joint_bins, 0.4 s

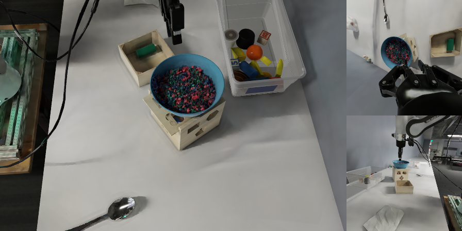R joints -2 -2 1 -117 -28 119 0, 570 -106 247, 10 -42 -90, -21 88 -43, 42. Camera 533 -614 842, 3 45 -89, 100 -7 0

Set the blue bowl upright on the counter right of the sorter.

128 128 128 128 128 128 128 121
